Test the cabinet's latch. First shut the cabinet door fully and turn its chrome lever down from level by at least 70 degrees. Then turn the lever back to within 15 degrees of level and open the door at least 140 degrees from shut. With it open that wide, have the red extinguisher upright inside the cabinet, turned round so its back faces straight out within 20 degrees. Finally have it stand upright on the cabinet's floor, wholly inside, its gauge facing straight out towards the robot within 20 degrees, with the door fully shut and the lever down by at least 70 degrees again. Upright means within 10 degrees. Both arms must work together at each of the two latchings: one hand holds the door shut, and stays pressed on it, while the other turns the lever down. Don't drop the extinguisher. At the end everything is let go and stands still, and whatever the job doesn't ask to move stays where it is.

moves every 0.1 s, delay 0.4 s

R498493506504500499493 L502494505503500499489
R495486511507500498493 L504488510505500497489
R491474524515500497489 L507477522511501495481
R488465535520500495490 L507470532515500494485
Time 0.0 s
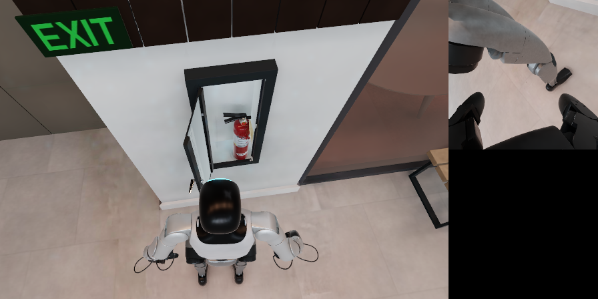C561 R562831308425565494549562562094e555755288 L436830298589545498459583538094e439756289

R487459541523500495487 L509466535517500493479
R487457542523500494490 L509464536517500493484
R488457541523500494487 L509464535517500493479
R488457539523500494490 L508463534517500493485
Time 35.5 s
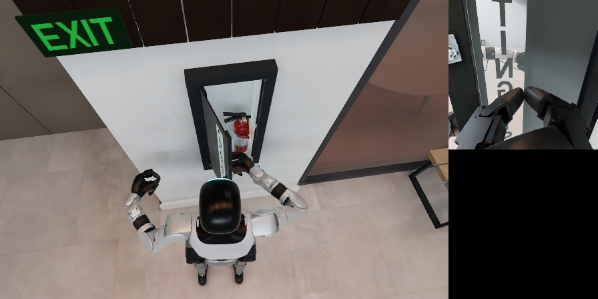C561 R497751370402500478478501598000e564741324 L429754358597482517483501599000e432753296

R486485510504510501500
R486485510504510501500
R486485510504510501500
R487486510504510501500
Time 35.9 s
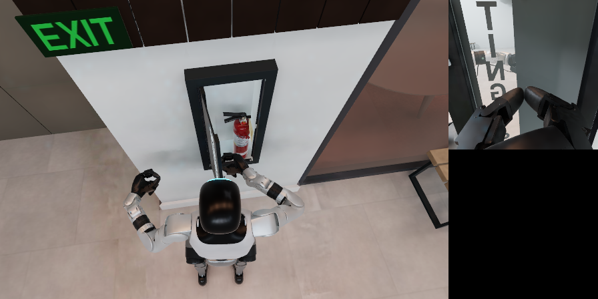C561 R490750370401500487487505599000e561743326 L429754358597482517483501599000e432753296

R487485509504510501500
R487485508504510501500
R487485507504509501500
R487485508504509501500
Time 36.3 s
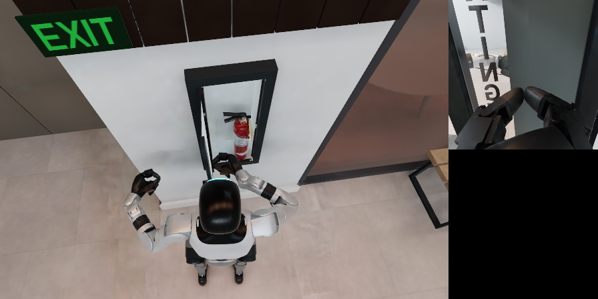C561 R484749371400500498498506600000e555747329 L429754358597482517483501599000e432753296

R487486509505510501500
R487486509505510501500
R488486510505509501500
R490487511504509500500
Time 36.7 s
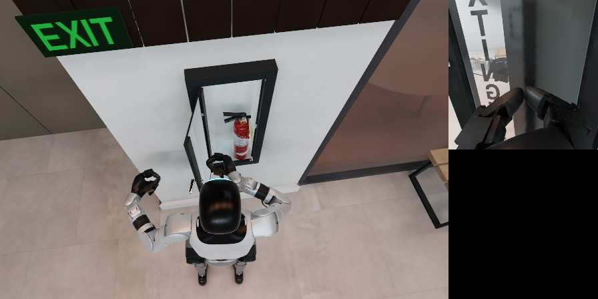C561 R479749371400501506506507600000e550749330 L429754358597482517483501599000e432753296

R491488511504509500500
R493488511504508501500
R494488511504507501500
R495488511504507501500
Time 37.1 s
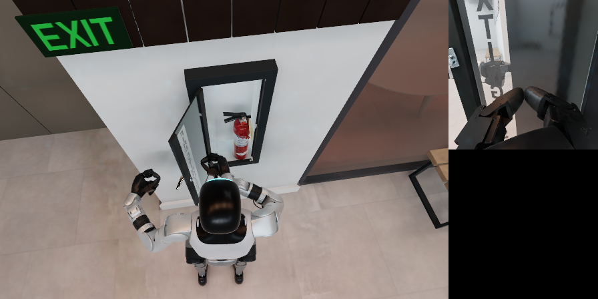C561 R473748371401501514514506599000e544751332 L429754358597482517483501599000e432753296

R495488511504506501500
R496488510504506501500
R496488510504506501500
R497487509504506501500
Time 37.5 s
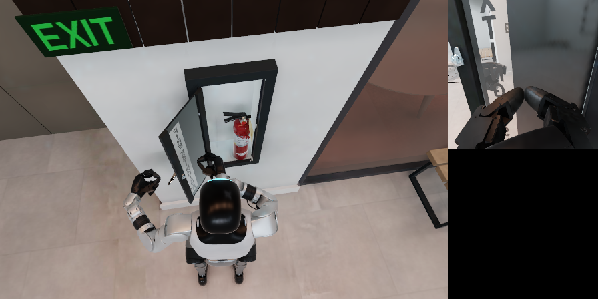C561 R469748373402502521521506598000e538752332 L429754358597482517483501599000e432753296

R498488509504505501500
R498488508504504501500
R498488509504504501500
R498488509504504502500
